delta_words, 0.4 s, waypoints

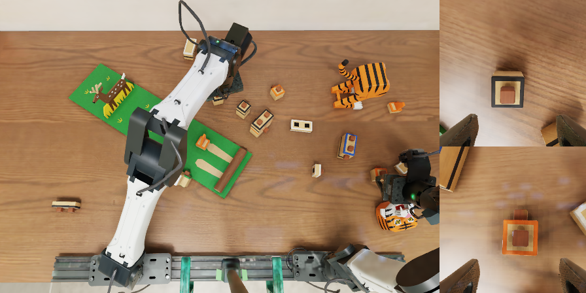R 460 721 155, -3 87 49, 100 1 3, 59. L 5 707 417, -3 97 25, 95 -5 31, 59. Camera 784, 0 95 33, 100 0 0

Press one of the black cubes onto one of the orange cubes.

R right 0 tipaway 0 close 1 L left 8 down 12 near 3 tipnear 1 cw 1 tipleft 3 open 1
